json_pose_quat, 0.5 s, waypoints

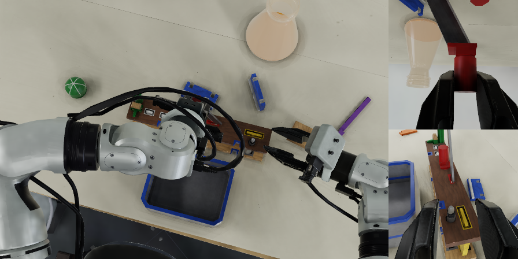R 314 -130 133, 24 94 -26, 97 -25 -1, 28. L 340 3 180, 70 -3 -71, 5 100 1, 15. Camera 102 -44 918, 25 6 -97, 22 -98 0
{"right": {"position": [0.314, -0.130, 0.133], "rotation": [0.376, -0.630, -0.483, -0.479], "gripper": 0.028}, "left": {"position": [0.340, 0.003, 0.180], "rotation": [0.382, 0.025, 0.924, -0.006], "gripper": 0.015}}

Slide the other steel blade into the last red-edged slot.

{"right": {"rotation": [0.376, -0.629, -0.483, -0.479]}, "left": {"position": [0.341, 0.012, 0.175], "rotation": [0.379, 0.025, 0.925, -0.001], "gripper": 0.000}}
